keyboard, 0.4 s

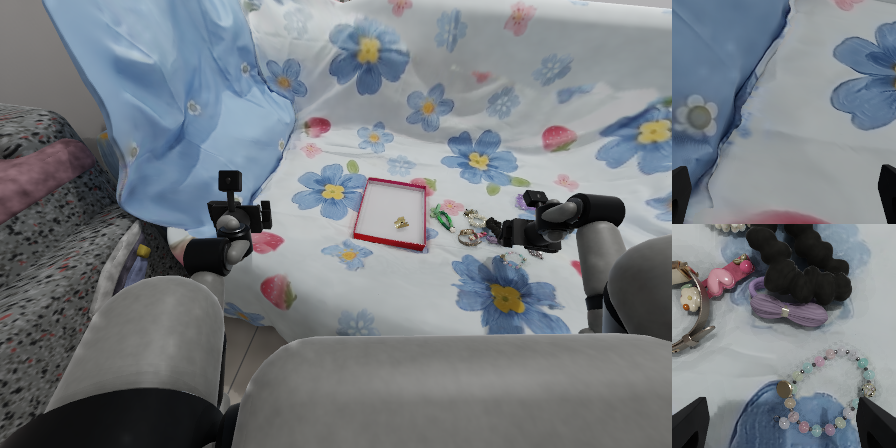R 480 526 438, 9 88 46, 98 0 -18, 69. L -216 436 477, -2 37 93, 100 0 2, 89. Base. Camera 617, 0 72 69, 100 -1 0

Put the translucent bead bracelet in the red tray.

R> d17 f12 s8 e2
